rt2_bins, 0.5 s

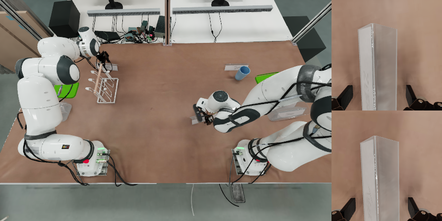R 239 -254 7, 0 0 -100, 97 26 0, 88. L 722 545 7, 0 0 -100, 99 -14 0, 89. Camera -53 22 936, 35 1 -94, -1 -100 -1

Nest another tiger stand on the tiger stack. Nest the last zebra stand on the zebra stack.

0 128 128 129 128 128 128 1 128 127 128 128 128 128 0
